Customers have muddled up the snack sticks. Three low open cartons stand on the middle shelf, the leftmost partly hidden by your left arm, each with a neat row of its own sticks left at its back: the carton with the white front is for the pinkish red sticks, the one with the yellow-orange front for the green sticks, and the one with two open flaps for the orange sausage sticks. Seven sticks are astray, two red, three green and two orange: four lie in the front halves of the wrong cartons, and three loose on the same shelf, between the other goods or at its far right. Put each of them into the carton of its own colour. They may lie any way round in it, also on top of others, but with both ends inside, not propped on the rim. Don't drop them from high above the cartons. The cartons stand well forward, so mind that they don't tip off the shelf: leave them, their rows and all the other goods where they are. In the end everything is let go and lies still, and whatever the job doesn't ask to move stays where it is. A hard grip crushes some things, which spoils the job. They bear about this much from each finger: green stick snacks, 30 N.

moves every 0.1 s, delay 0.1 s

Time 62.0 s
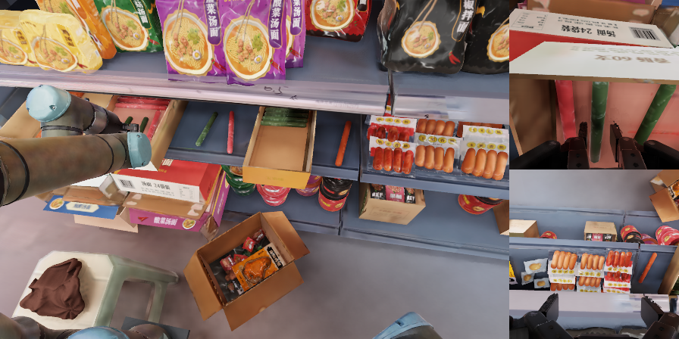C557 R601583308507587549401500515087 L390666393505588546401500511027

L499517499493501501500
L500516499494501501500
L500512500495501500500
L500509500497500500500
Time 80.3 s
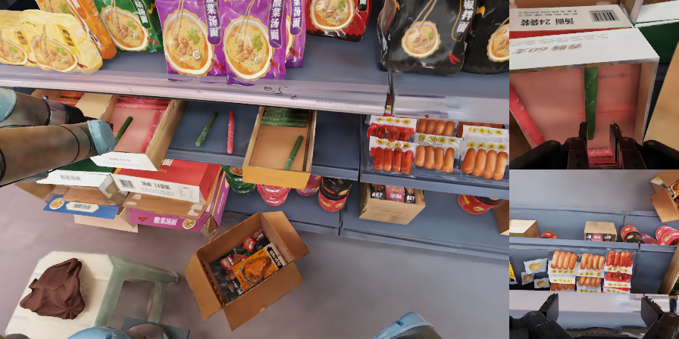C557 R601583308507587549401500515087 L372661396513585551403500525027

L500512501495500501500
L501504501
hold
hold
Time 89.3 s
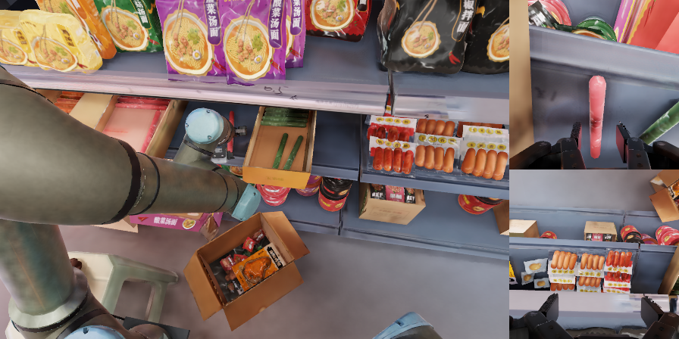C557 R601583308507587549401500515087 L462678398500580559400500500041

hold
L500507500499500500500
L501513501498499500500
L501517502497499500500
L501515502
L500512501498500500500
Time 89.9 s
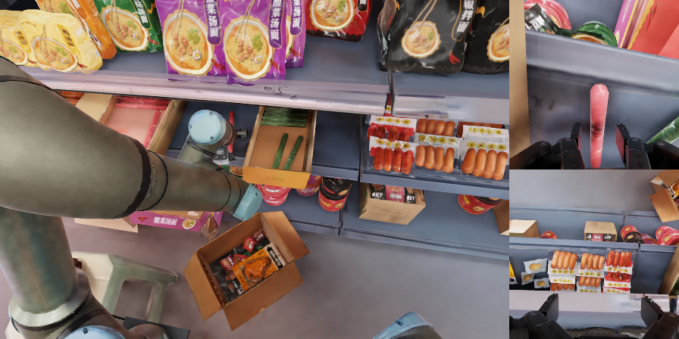C557 R601583308507587549401500515087 L462682398499582557400500499041

L501508501
L500505501
L500504501499499500500
L500501501499499500468
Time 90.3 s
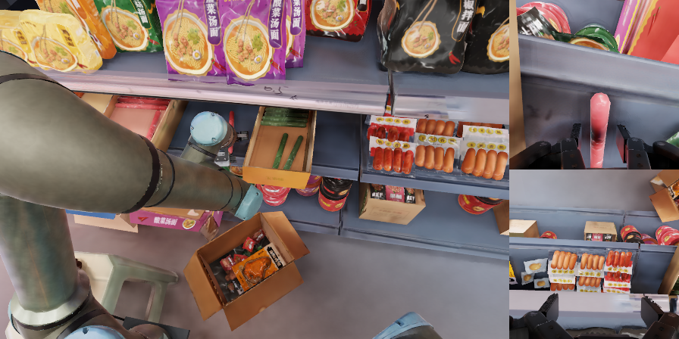C557 R601583308507587549401500515087 L462685398499583556400500499041

L500500501499499500468
L500500500500500500469
L500499500500500500485
L500493500501500500493
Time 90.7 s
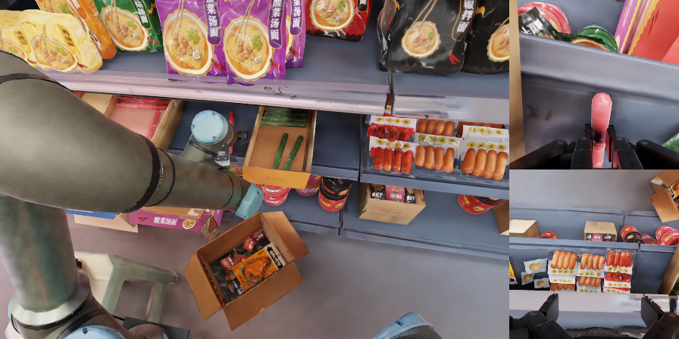C557 R601583308507587549401500515087 L462685398499583556400500498016

L500486499502500500493
L500471493505500500493
L501462488507500500490
L501450478509501500490
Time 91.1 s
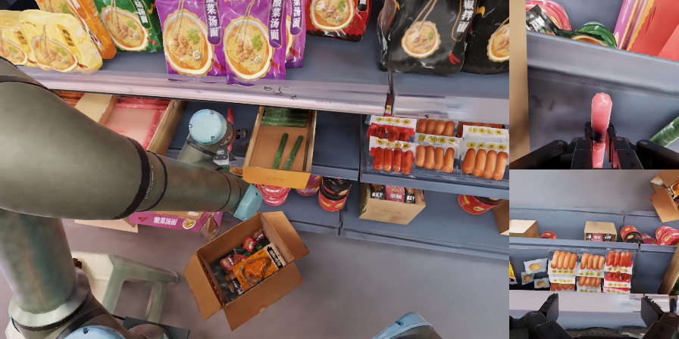C557 R601583308507587549401500515087 L462679397499581558400500498016

L500446472509501500490
L499443466509501500490
L499444467509500500490
L500456473508500500490
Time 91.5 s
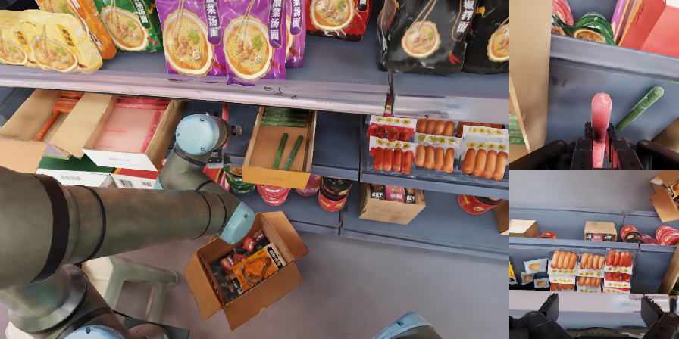C557 R601583308507587549401500515087 L462660387499574567400499499016

L500467481506500500490
L500485491
L500493496
hold
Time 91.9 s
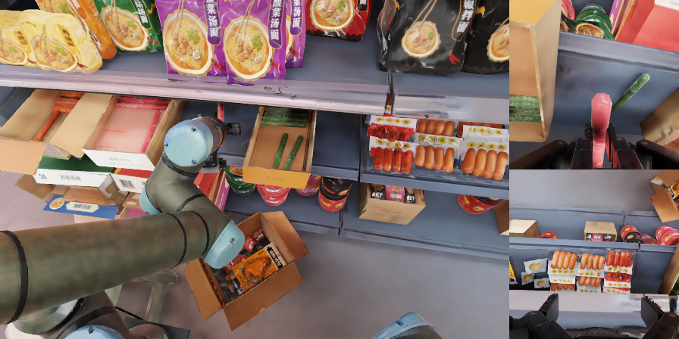C557 R601583308507587549401500515087 L462649380499569572400500499016

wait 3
L490500502
L481500503500502500490
L460499507500503500490
L447499509500504499490
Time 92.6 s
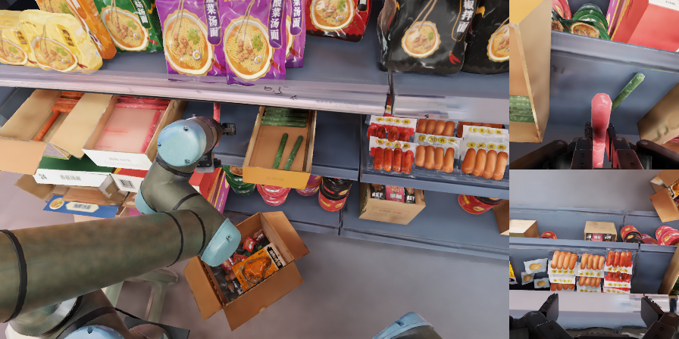C557 R601583308507587549401500515087 L457649381500570572400499501016

L432499512500504499490
L429499512500505500490
L426500513500505501490
L426499513500505500490
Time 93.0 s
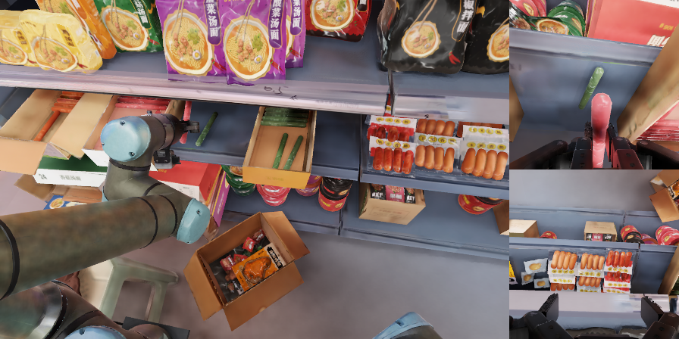C557 R601583308507587549401500515087 L434649385504570572400500506016

L426499514500504500490
L426499514500504500490
L427501514500505500490
L427502513500505500490
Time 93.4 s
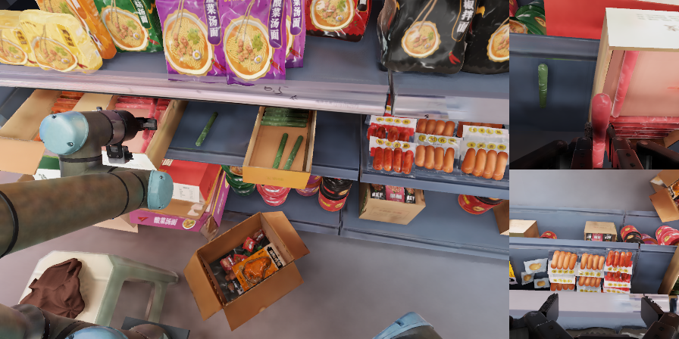C557 R601583308507587549401500515087 L407649390508570571401500512016

L431508512498505500490
L436513512497504501490
L457522509494503501490
L475528506493501501490
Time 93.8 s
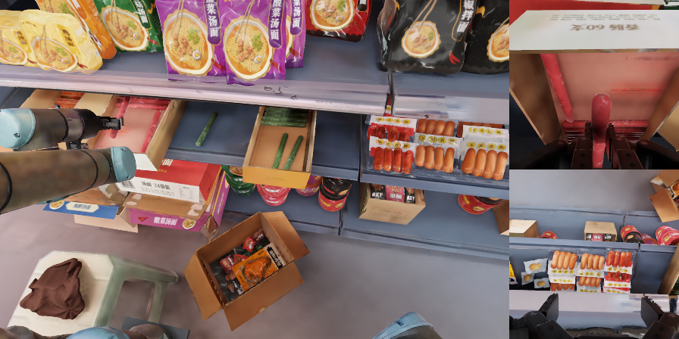C557 R601583308507587549401500515087 L382653394512572568402500517016

L493535503491500501490
L496539502490500502490
L500533500491500502490
L500525500493500501490
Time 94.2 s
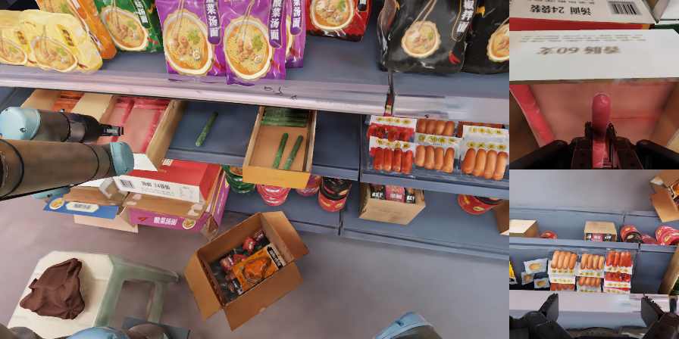C557 R601583308507587549401500515087 L378665395511579560402500518016

L500515500496500501490
L499512500497500501490
L500505500499501501514
L500502500499500500511
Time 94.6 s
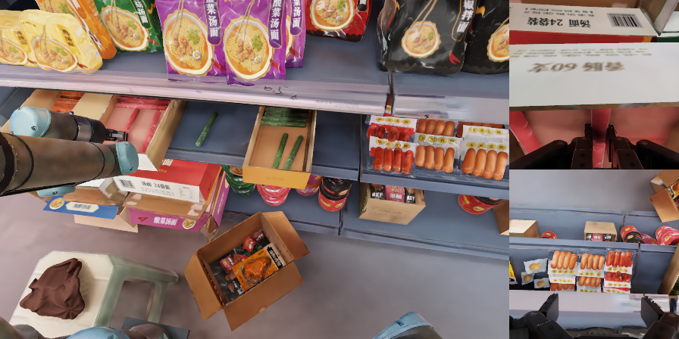C557 R601583308507587549401500515087 L378671395510583555402500518016

L500499501500500500511
hold
L500499501
hold
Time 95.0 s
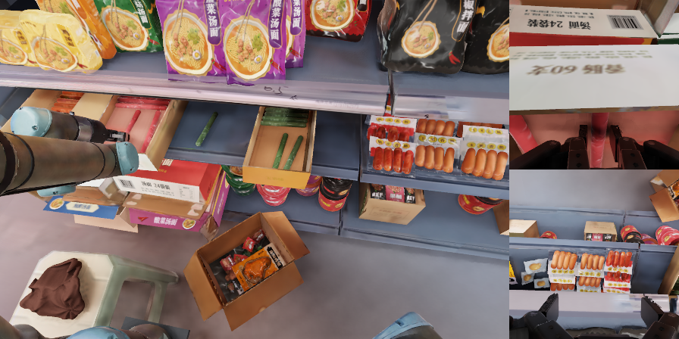C557 R601583308507587549401500515087 L378672395510583555402500518027

hold
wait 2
L500494501502500499500
L500488501503500499500
L500475501506500498500
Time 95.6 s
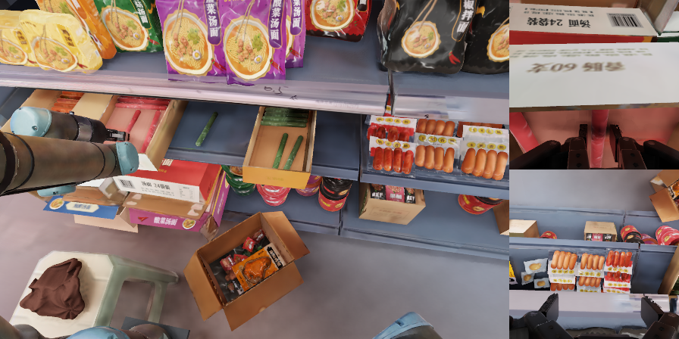C557 R601583308507587549401500515087 L378670395510582556402500518027

L500467500508500499500
L501460499511500498514
L503460498511500498514
L521467495509502498513
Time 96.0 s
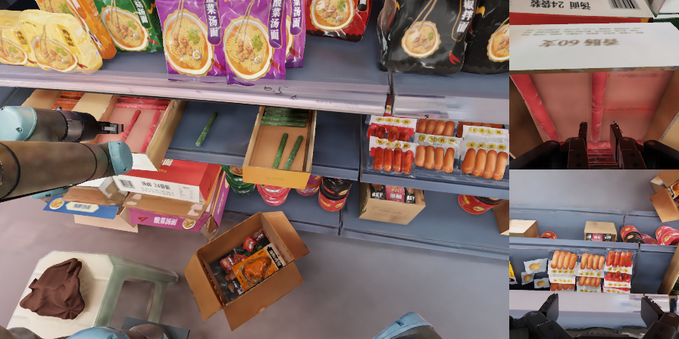C557 R601583308507587549401500515087 L379659396512576564402500518033

L538474492507504498500
L560484489504506499500
L568490488502506499500
L575498488500507500500
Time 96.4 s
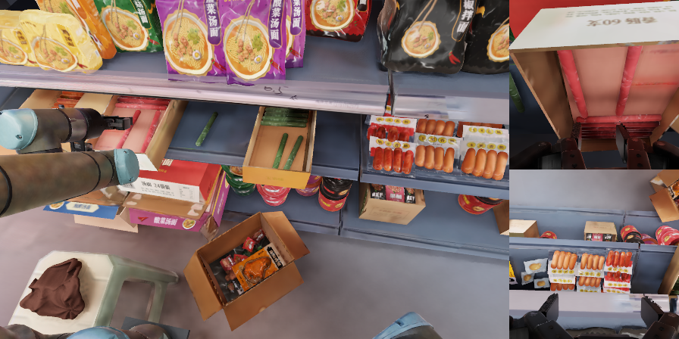C557 R601583308507587549401500515087 L394650393517570570403500523041

L575502489500507500500
L573511495499507501500
L570519500497506501500
L556534511494504501500
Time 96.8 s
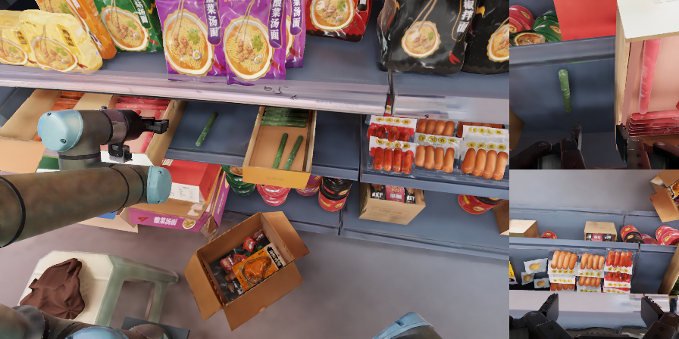C557 R601583308507587549401500515087 L421651390522570568405499532041

L544544519493503502500
L526552529492501503500
L518554531492501503500
L509544525493500502500
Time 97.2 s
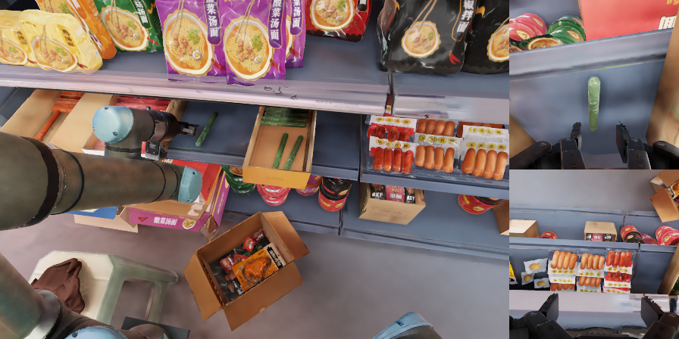C557 R601583308507587549401500515087 L436667397523576560406500535041

L507532518495500502500
L503515508
L501507504
hold
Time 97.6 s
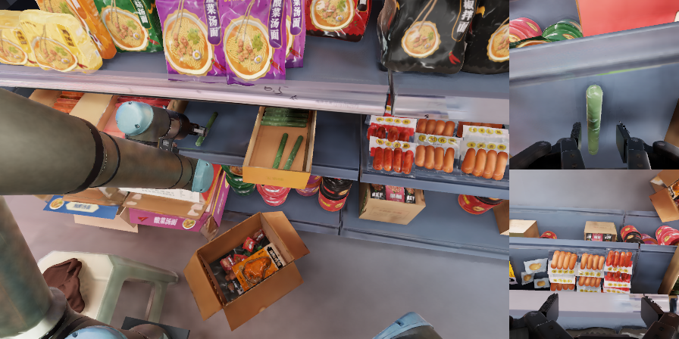C557 R601583308507587549401500515087 L438677403521580556406499535041

hold
L502508499499500500500
L505514498498501500500
L505518499497501500500
L503516500497501501500
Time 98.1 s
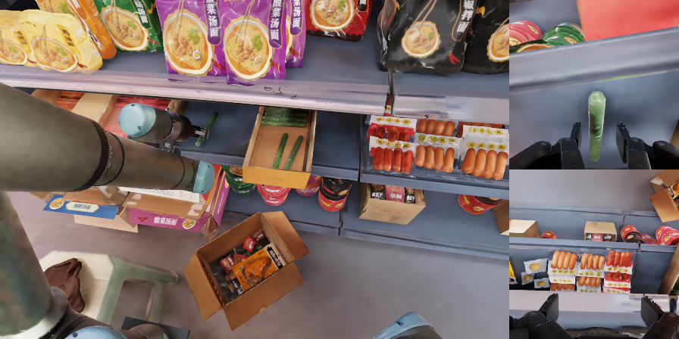C557 R601583308507587549401500515087 L439680403521581555407500536041

L500513501
L500509500
L500505500499500500500
L500504500
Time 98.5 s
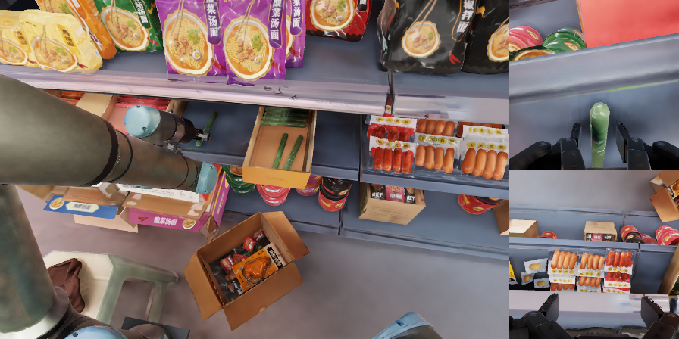C557 R601583308507587549401500515087 L439684403520582553407500536041

L500503500499500500476
L500502500499499500476
L500500501500499500476
L500500500500500500492
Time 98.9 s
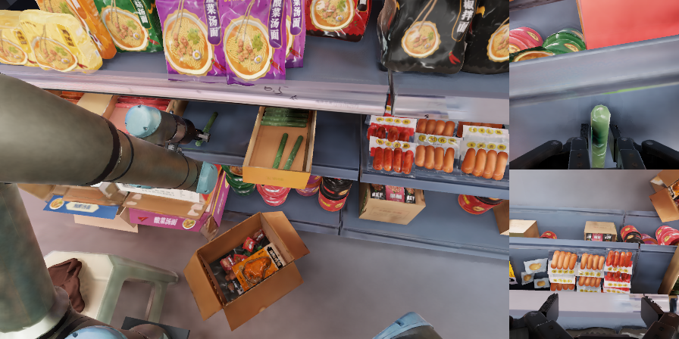C557 R601583308507587549401500515087 L440685403520583552407500536020

L500495499
L499491498501500500500
L497480497503499499500
L496474495504499498500
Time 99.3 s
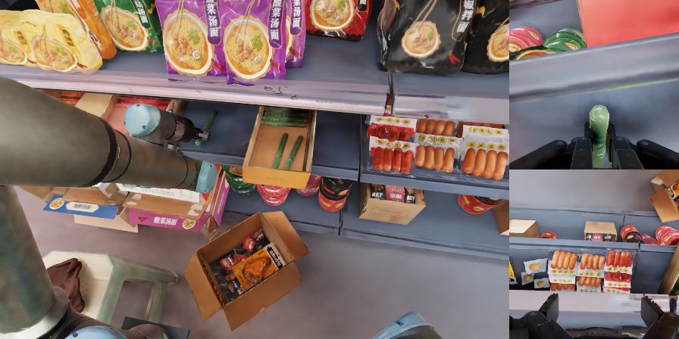C557 R601583308507587549401500515087 L439683403520583553407500536016

L497473493504500498500
L496478492504500498500
L498487495
L499494498
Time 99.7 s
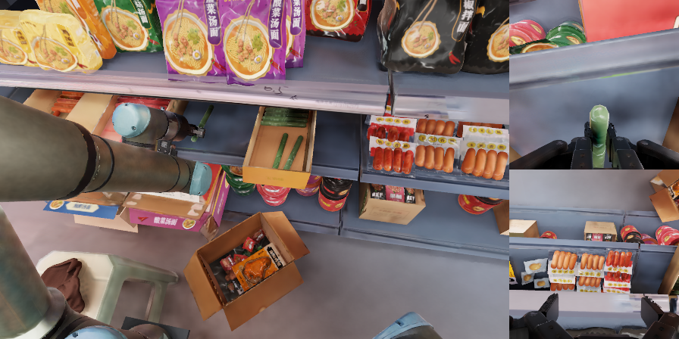C557 R601583308507587549401500515087 L438675401522579557407500536016

hold
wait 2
L498492496
L496484491502500500500
L491468481505500499500
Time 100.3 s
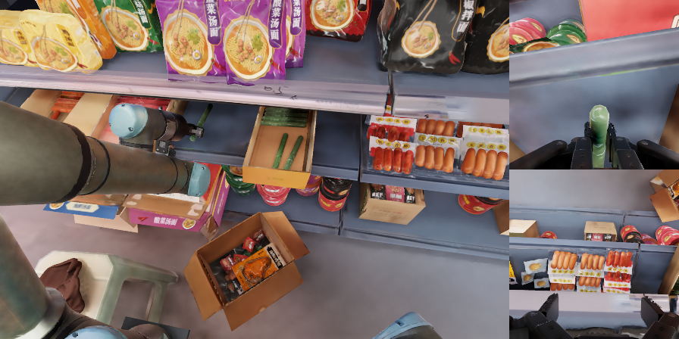C557 R601583308507587549401500515087 L438673400522579557407500536016

L488457475507499498500
L494454472508499497500
L502459474507498497500
L525469475505497498500
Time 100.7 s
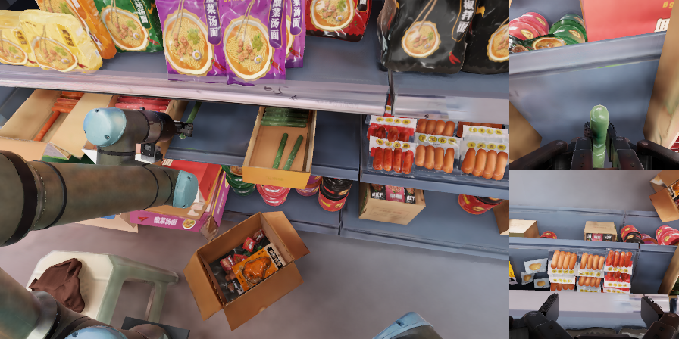C557 R601583308507587549401500515087 L435658391524573564406500535016

L542474476504496499500
L561485479502495499500
L567492482501495500500
L572498485500494500500
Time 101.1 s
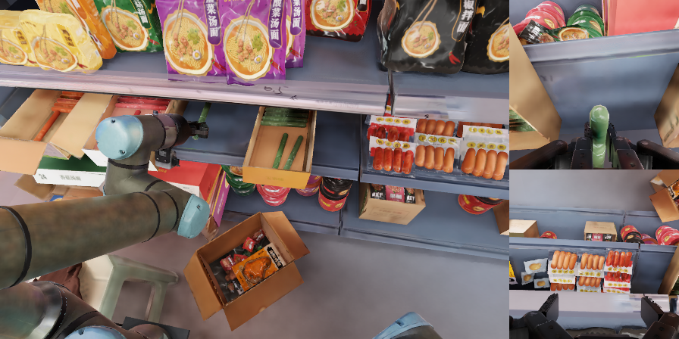C557 R601583308507587549401500515087 L451650383522570568405500530016

L572500485500494500500
L572505487499494501500
L572509488498495503500
L560518492496496507500
